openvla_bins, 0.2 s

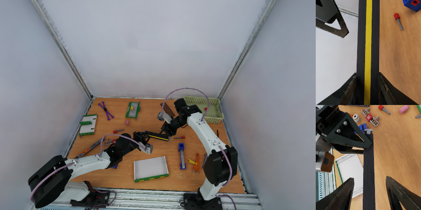R 24 152 754, -68 50 53, 29 -48 83, 46. L -55 180 789, 71 -31 63, -4 88 48, 27. Camera 895, 0 -63 -77

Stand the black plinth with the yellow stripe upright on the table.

128 128 129 127 127 128 127 128 128 128 128 128 128 0
